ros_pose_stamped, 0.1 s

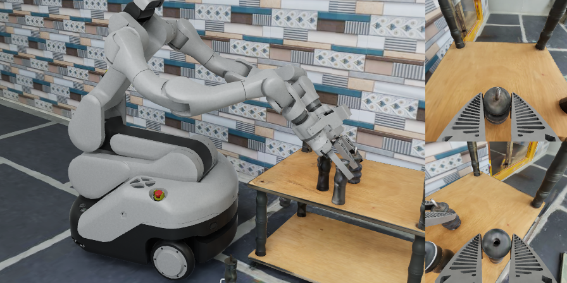R 754 -85 478, 59 28 -76, 43 -90 0, 63. L 775 105 441, 68 -13 -72, -20 -98 -1, 57. Base. Camera 871 -1616 1118, -33 88 -34, 93 36 0
right_pose: {position: {x: 0.7536, y: -0.0855, z: 0.4784}, orientation: {x: -0.915, y: -0.206, z: -0.340, w: 0.075}}
right_gripper: {position: 0.0626}
left_pose: {position: {x: 0.7749, y: 0.1049, z: 0.4406}, orientation: {x: 0.923, y: -0.095, z: 0.370, w: 0.035}}
left_gripper: {position: 0.0565}
base: {forward: 0.0000, left: 0.0000, turn_left: 0.000}

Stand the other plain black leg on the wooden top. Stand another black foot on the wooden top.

right_pose: {position: {x: 0.7543, y: -0.0863, z: 0.4788}, orientation: {x: -0.915, y: -0.206, z: -0.339, w: 0.075}}
right_gripper: {position: 0.0804}
left_pose: {position: {x: 0.7747, y: 0.1036, z: 0.4407}, orientation: {x: 0.923, y: -0.095, z: 0.370, w: 0.037}}
left_gripper: {position: 0.0824}
